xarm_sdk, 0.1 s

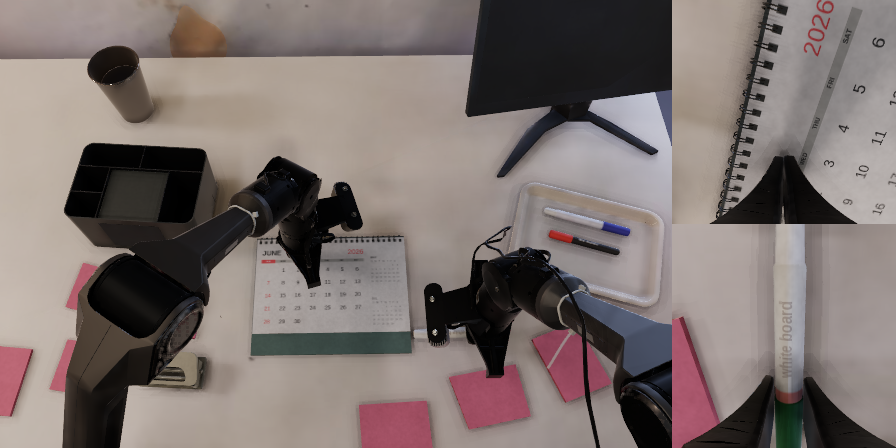R 233 -195 21, -1 1 -100, 100 1 -1, 16. L 365 66 17, 2 -1 -100, -96 -27 -1, 0. Camera 4 -4 849, 44 2 -90, 0 -100 -2
right.set_servo_cartesian([233.4, -195.2, 21.4, -179.3, -0.3, 90.8])
right.set_gripper_position(139)
left.set_servo_cartesian([364.7, 65.7, 16.5, -179.3, -0.8, -74.5])
left.set_gripper_position(0)

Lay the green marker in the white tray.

right.set_servo_cartesian([234.9, -210.5, 63.5, -178.8, 0.7, 90.9])
right.set_gripper_position(0)
left.set_servo_cartesian([361.8, 68.6, 6.5, -180.6, 0.1, -74.5])
